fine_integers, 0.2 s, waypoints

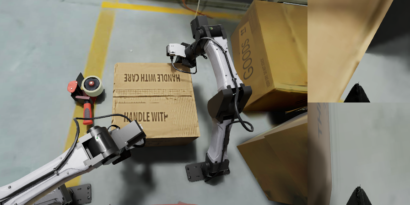R 485 -242 166, 21 34 -91, 97 -15 17, 0. L 147 58 172, 20 -6 -98, -94 -30 -18, 0. Camera 32 2 822, 37 -14 -92, -17 -98 8
48452,-24208,16605,-22204,-19618,-6017,0,14701,5829,17230,-24530,18209,-3090,0

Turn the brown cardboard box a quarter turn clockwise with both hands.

44676,-25056,17023,-21976,-17467,-5926,0,18411,6184,18879,-25013,16821,-6087,0
